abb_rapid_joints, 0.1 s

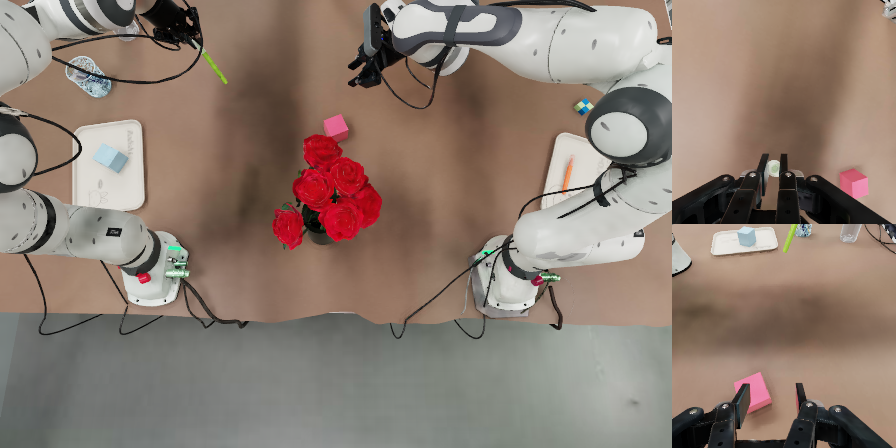R joints -1 15 41 -120 45 149 -89, 469 -54 231, -1 64 -77, 100 1 0, 49. L joints -6 -5 -6 -128 -21 131 -16, 533 367 276, 12 -28 -95, 27 -91 31, 15. Camera -158 -11 1122, 23 0 -97, 1 -100 0
T_ROB_R: MoveAbsJ [-1.2,14.9,41.2,-120.2,44.8,149.1,-88.9], vmax, fine, tool0;
T_ROB_R: g_MoveTo 49.4;
T_ROB_L: MoveAbsJ [-6.1,-5.1,-6.1,-128.1,-20.7,131.5,-16.0], vmax, fine, tool0;
T_ROB_L: g_MoveTo 15.0;

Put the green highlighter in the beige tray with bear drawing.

T_ROB_R: g_MoveTo 49.8;
T_ROB_L: MoveAbsJ [-7.9,-6.4,-8.8,-131.0,-23.1,137.6,-25.5], vmax, fine, tool0;
T_ROB_L: g_MoveTo 0.0;
